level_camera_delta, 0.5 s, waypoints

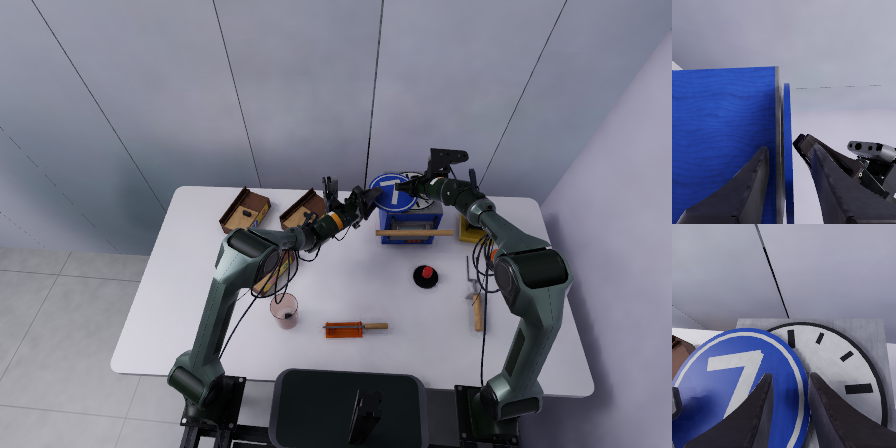R 209 789 661, -23 70 68, 97 19 13, 26. L 107 813 642, 80 -1 60, 0 -100 0, 34. Camera 981, 0 83 56, 100 0 0

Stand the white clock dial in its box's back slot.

R534497503501501498499 L500500500500500500466
